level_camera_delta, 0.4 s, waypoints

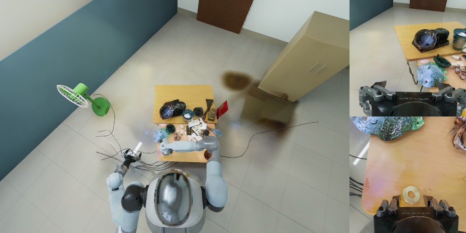R -88 1409 237, 0 100 -1, 99 0 15, 49. L -339 1181 230, 23 58 79, 96 -2 -27, 104. Camera 1432, -1 91 41, 100 1 0

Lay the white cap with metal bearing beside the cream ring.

R540466518501500500483
